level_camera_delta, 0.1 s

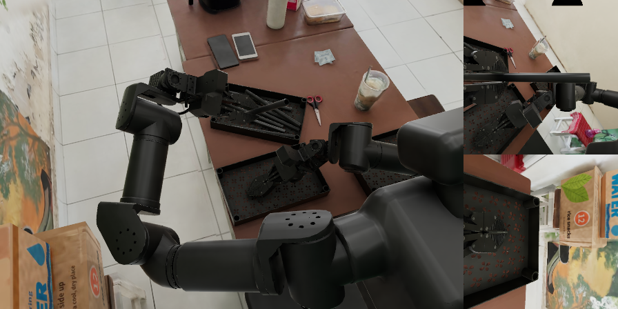R 61 966 428, -71 65 -25, -34 -1 94, 0. L 50 703 536, 78 60 19, -10 42 -90, 15. Camera 987, 0 86 50, 100 0 0

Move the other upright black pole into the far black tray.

R503506500500501498500 L500498501501500500485
